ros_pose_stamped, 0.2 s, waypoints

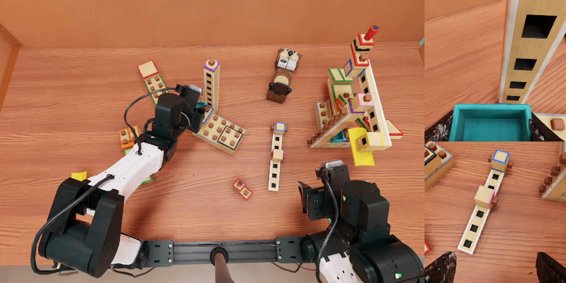R 163 -221 183, 67 10 -73, 15 -99 1, 57. L 424 72 123, 74 -41 -53, -47 -88 2, 51. Camera 60 34 796, 34 -1 -94, -3 -100 0
right_pose: {position: {x: 0.1629, y: -0.2211, z: 0.1831}, orientation: {x: -0.928, y: -0.074, z: -0.364, w: 0.022}}
right_gripper: {position: 0.0570}
left_pose: {position: {x: 0.4244, y: 0.0722, z: 0.1227}, orientation: {x: 0.849, y: -0.209, z: 0.469, w: 0.126}}
left_gripper: {position: 0.0512}

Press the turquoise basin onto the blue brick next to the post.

right_pose: {position: {x: 0.1628, y: -0.2213, z: 0.1831}, orientation: {x: -0.928, y: -0.074, z: -0.364, w: 0.022}}
right_gripper: {position: 0.0575}
left_pose: {position: {x: 0.4199, y: 0.0625, z: 0.1302}, orientation: {x: 0.839, y: -0.220, z: 0.480, w: 0.135}}
left_gripper: {position: 0.0109}
